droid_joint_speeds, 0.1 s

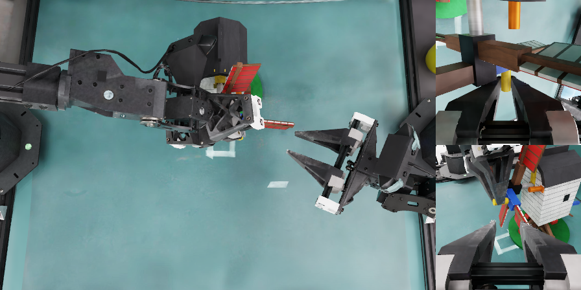R joints 34 -10 59 -105 61 139, -33 -125 193, 42 89 -18, 90 -43 -1, 26. L joints -2 8 9 4 41 -100, -9 -31 170, 4 -52 -85, 9 -85 53, 10. Camera -165 -11 786, 22 2 -98, 1 -100 -2

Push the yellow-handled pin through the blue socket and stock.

[0.00, 0.00, 0.00, 0.00, 0.00, 0.00, 0.60, -0.02, 0.00, 0.01, -0.04, -0.01, 0.03, 1.00]
